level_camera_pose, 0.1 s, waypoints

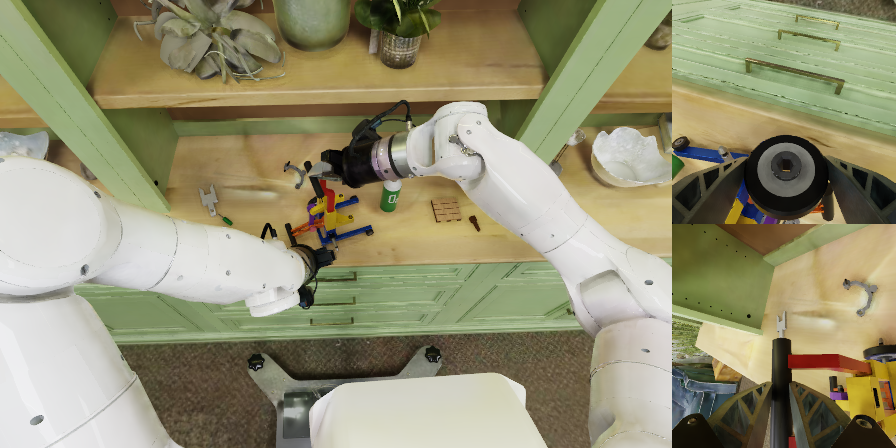R -40 589 444, -77 59 24, 64 74 23, 15. L -60 760 347, 15 86 49, -95 26 -15, 56. Camera 809, 0 87 50, 100 0 0
R490647361423559524564574523015 L485690337515586549405526485056

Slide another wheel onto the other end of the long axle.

R490647361423559525563574524000 L496691335520582554410537477014
